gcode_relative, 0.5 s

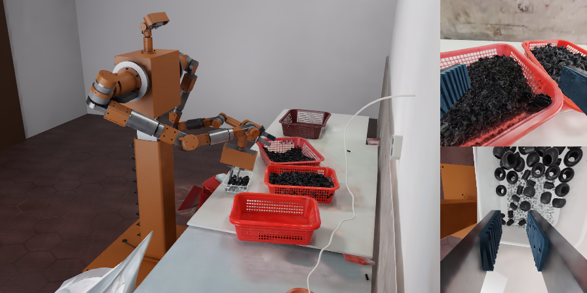R 365 112 76, -23 12 -97, 97 14 -21, 24. L 470 393 178, 93 1 -36, 1 -100 2, 88. Camera 954 -1673 916, -33 88 -34, 94 35 0

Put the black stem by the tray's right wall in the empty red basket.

T1 G91 G1 X3.2 Y-4.3 Z-19.1 A0.1 B0.0 C-0.1 S22.7
